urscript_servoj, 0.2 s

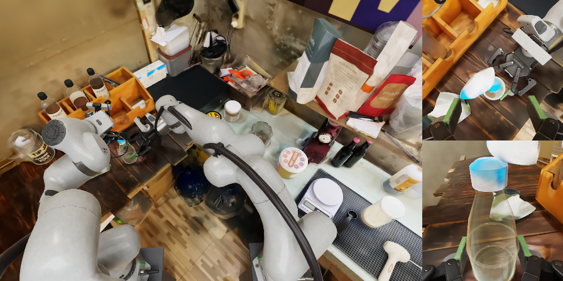R joints 35 59 1 -66 78 97 -122, 462 331 165, -58 78 -24, 81 59 -1, 63. L joints 23 -45 -17 -161 -37 146 39, 435 335 334, 56 -6 -83, -10 -100 1, 86. Camera -127 -23 1100, 57 -3 -82, -4 -100 1
servoj([0.6192, 1.0216, 0.0109, -1.1578, 1.3540, 1.6984, -2.1231]) # right
rq_move(66) # right
servoj([0.3966, -0.7845, -0.3024, -2.8056, -0.6379, 2.5532, 0.6877]) # left
rq_move(0) # left

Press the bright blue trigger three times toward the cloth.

servoj([0.6243, 1.0353, 0.0090, -1.1386, 1.3487, 1.6934, -2.1276]) # right
rq_move(184) # right
servoj([0.4224, -0.8486, -0.4106, -2.8948, -0.6799, 2.6734, 0.5241]) # left
